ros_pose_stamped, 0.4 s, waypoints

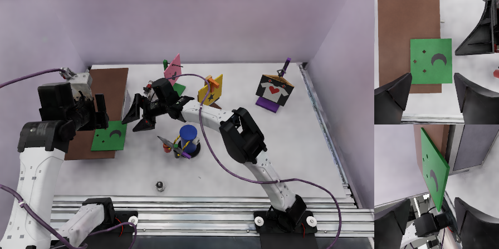R 324 245 127, -5 93 -36, 10 -35 -93, 66. L 266 315 258, 78 2 -63, 4 -100 1, 64. Camera -133 7 827, 54 2 -84, 1 -100 -3
right_pose: {position: {x: 0.3240, y: 0.2448, z: 0.1273}, orientation: {x: -0.823, y: -0.055, z: -0.006, w: 0.566}}
right_gripper: {position: 0.0657}
left_pose: {position: {x: 0.2661, y: 0.3154, z: 0.2577}, orientation: {x: -0.901, y: -0.018, z: -0.433, w: 0.004}}
left_gripper: {position: 0.0642}

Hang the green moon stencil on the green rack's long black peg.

right_pose: {position: {x: 0.3213, y: 0.2666, z: 0.1043}, orientation: {x: -0.826, y: -0.048, z: 0.000, w: 0.562}}
right_gripper: {position: 0.0664}
left_pose: {position: {x: 0.2665, y: 0.3162, z: 0.2579}, orientation: {x: -0.901, y: -0.021, z: -0.434, w: 0.003}}
left_gripper: {position: 0.0643}
